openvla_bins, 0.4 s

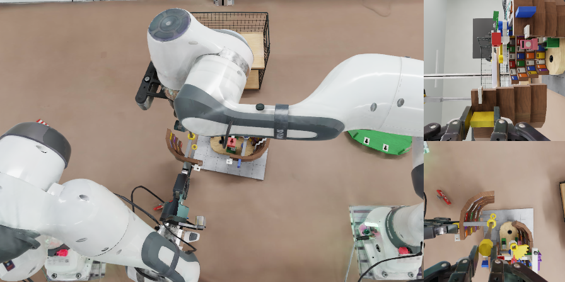R -56 -57 788, 4 33 94, 25 -92 31, 18. L -75 81 900, 24 -93 30, 2 31 95, 28. Camera 1065, -3 -32 -95

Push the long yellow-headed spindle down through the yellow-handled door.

127 121 106 128 128 128 1 128 129 129 127 128 128 1
